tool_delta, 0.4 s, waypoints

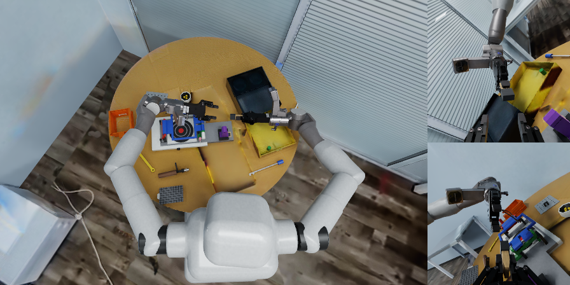R 110 1036 459, -100 3 5, 6 66 75, 10. L 3 1010 472, 98 16 -9, -18 71 -68, 43. Camera 1227, 0 95 31, 100 0 0

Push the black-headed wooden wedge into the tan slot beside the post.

R507497515507510503490 L500500499500500500501
